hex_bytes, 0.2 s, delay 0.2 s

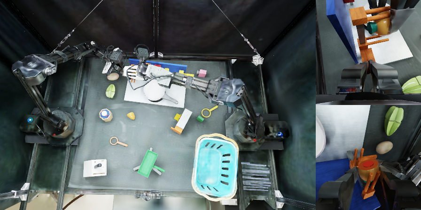R -125 914 444, -44 83 34, -89 -44 -9, 35. L -171 968 492, 66 70 -26, -37 1 -93, 0. Camera 1043, 1 95 30, 100 -1 0

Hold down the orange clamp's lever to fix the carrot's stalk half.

800800800800800800FFF80B7FE7FE800800800FFF
